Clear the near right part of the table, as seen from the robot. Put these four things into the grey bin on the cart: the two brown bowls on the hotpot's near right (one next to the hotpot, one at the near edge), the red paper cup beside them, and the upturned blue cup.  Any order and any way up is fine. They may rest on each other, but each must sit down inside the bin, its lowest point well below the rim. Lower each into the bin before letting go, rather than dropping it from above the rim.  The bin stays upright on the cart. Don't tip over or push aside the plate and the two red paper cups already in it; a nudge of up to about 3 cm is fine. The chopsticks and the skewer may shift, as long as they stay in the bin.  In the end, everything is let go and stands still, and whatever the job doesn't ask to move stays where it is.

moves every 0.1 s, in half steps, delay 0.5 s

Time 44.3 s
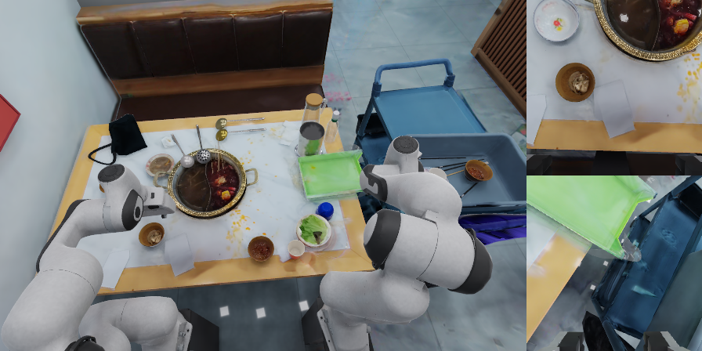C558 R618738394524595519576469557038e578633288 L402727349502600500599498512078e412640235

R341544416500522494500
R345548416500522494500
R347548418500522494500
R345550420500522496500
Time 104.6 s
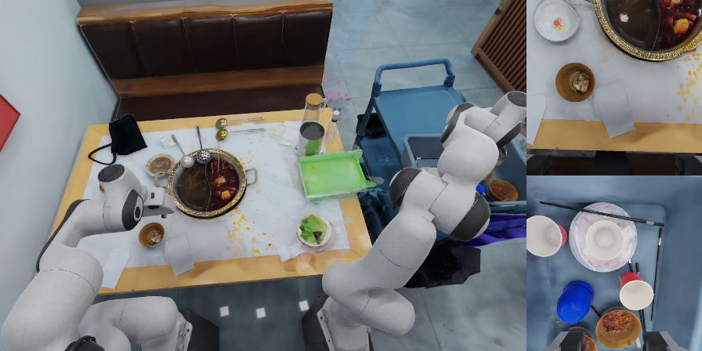C558 R701717415518598512493490599037e606653326 L402727349502600500599498512078e412640235

R504502502
R502502502
hold
hold
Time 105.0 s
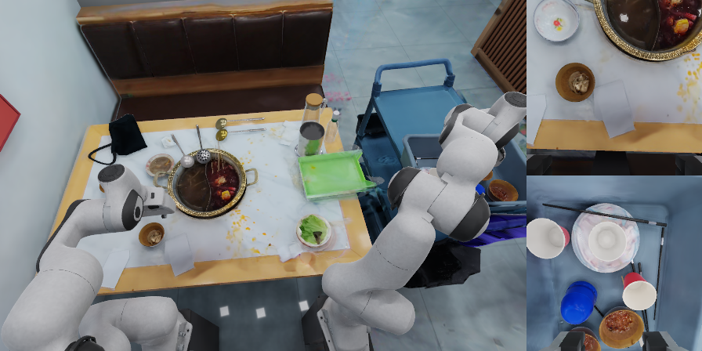C558 R700716414519597512494489599037e605652326 L402727349502600500599498512078e412640235

hold
hold
hold
hold
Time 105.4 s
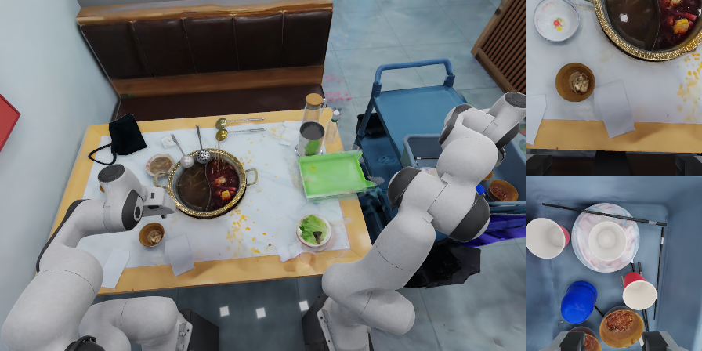C558 R701716414519597512494489599037e605652325 L402727349502600500599498512078e412640235

hold
hold
hold
hold
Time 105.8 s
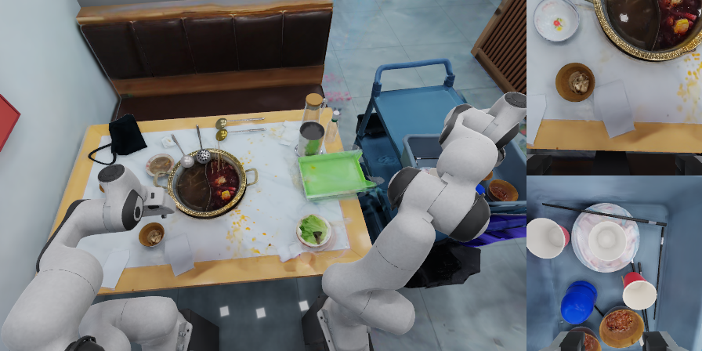C558 R701716414519597512494489599037e605652325 L402727349502600500599498512078e412640235

hold
hold
hold
hold
